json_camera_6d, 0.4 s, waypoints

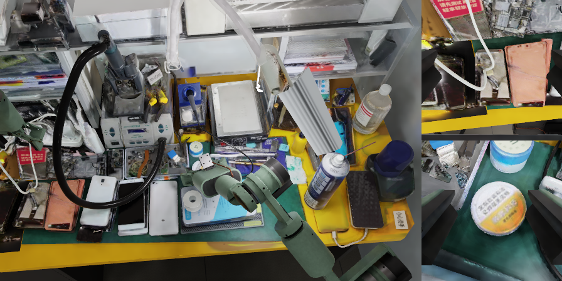R -31 76 1019, -29 -11 95, 91 -34 24, 54. L -457 14 889, 0 51 86, 100 6 -4, 75. Camera 941, 0 -52 -85
{"right": {"position": [-0.031, 0.076, 1.019], "rotation": [-0.301, -0.932, -0.201, 0.908, -0.344, 0.238], "gripper": 0.054}, "left": {"position": [-0.457, 0.014, 0.889], "rotation": [0.070, -0.859, 0.508, 0.998, 0.059, -0.038], "gripper": 0.075}}

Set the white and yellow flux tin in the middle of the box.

{"right": {"position": [-0.029, 0.074, 1.025], "rotation": [-0.309, -0.929, -0.203, 0.909, -0.352, 0.226], "gripper": 0.056}, "left": {"position": [-0.457, 0.014, 0.889], "rotation": [0.070, -0.859, 0.507, 0.998, 0.058, -0.039], "gripper": 0.075}}
